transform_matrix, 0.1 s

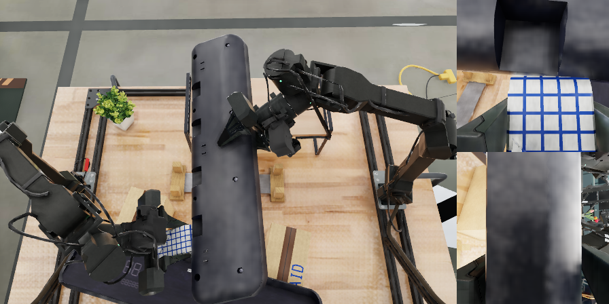R -3 13 370, -42 79 -44, 0 49 87, 53. L -182 102 307, 8 -84 -53, -99 -12 5, 54. Camera -305 13 1015, 41 0 -91, 0 -100 0
right matrix: -0.910 0.000 -0.415 -0.003 -0.363 0.487 0.794 0.013 0.202 0.873 -0.443 0.370; gripper: 0.053
left matrix: 0.106 -0.991 0.079 -0.182 -0.525 -0.123 -0.842 0.102 0.844 0.048 -0.534 0.307; gripper: 0.054

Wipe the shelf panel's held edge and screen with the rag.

right matrix: -0.909 0.001 -0.416 -0.003 -0.363 0.488 0.794 0.013 0.204 0.873 -0.444 0.370; gripper: 0.040
left matrix: 0.109 -0.990 0.086 -0.165 -0.532 -0.131 -0.837 0.103 0.840 0.045 -0.541 0.304; gripper: 0.040
